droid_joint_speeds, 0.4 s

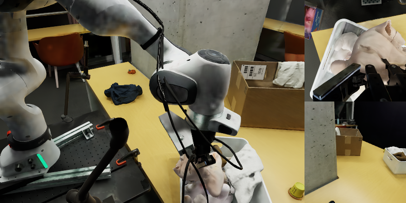R joints -40 16 -3 -117 1 133 -34, 432 -406 294, -1 0 -100, 17 99 0, 17. Camera 116 -721 803, 39 74 -55, 88 -47 0

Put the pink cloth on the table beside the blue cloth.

[0.06, -0.10, 0.09, -0.15, -0.04, 0.05, 0.13, 1.00]
